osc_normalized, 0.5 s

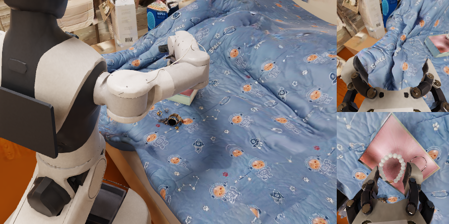R 594 -140 108, 28 27 -92, 67 -74 -2, 56. L 456 230 216, 95 -17 -25, -17 -99 3, 126. Camera -601 -613 1041, 68 28 -67, 38 -93 0

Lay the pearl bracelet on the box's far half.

[0.223, 0.140, -0.011, -0.031, -0.165, 0.187, 0.31, 0.000, 0.000, 0.000, 0.000, 0.000, 0.000, -1.00]
